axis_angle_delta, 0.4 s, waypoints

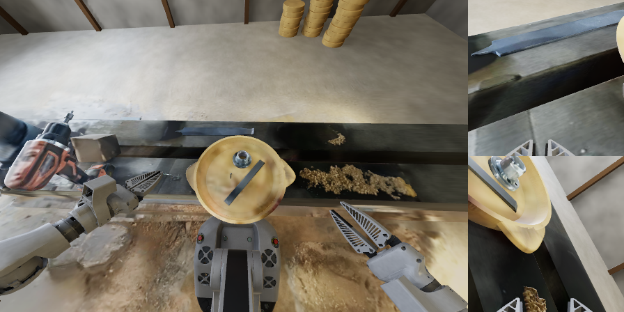R 274 -302 110, 85 39 -35, 50 -40 77, 32. L 387 311 55, 75 -35 -56, -43 -90 -1, 7. Base. Camera 215 3 563, 45 4 -89, 4 -100 -2

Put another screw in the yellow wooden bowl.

right position: 0.0 0.0 0.0; rotation: -0.48 -0.59 0.65 0.1; gripper: 3.3
left position: 0.4 -3.7 2.9; rotation: 0.02 0.16 0.99 1.4; gripper: 0.2
base: 0.0 0.0 0.0
